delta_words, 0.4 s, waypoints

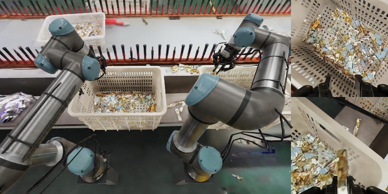R 425 671 638, -20 98 -10, -64 -5 77, 19. L -243 606 554, 20 97 14, -80 25 -54, 45. Camera 977, 0 83 56, 100 0 0

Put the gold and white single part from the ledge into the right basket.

R right 26 down 166 near 47 tipaway 1 ccw 8 tipright 3 close 19 L right 0 tipaway 0 close 1
